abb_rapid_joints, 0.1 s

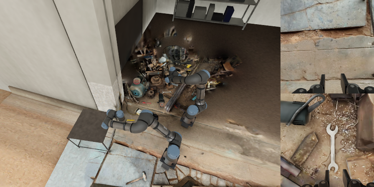R joints -116 -110 -107 -53 90 -62, 444 -641 366, 0 0 -100, 59 -81 0, 26. L joints -79 -144 -56 -256 -90 -270, 603 262 327, -9 -2 -100, 98 19 -9, 29. Camera 35 817 1882, 34 -55 -76, -85 -53 0
T_ROB_R: MoveAbsJ [-115.8,-109.7,-107.1,-53.5,89.9,-62.3], vmax, fine, tool0;
T_ROB_R: g_MoveTo 25.8;
T_ROB_L: MoveAbsJ [-79.1,-144.0,-55.6,-255.7,-89.8,-270.5], vmax, fine, tool0;
T_ROB_L: g_MoveTo 29.3;

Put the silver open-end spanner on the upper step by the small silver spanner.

T_ROB_R: MoveAbsJ [-115.5,-113.6,-108.2,-48.4,89.8,-62.0], vmax, fine, tool0;
T_ROB_R: g_MoveTo 26.0;
T_ROB_L: g_MoveTo 29.7;
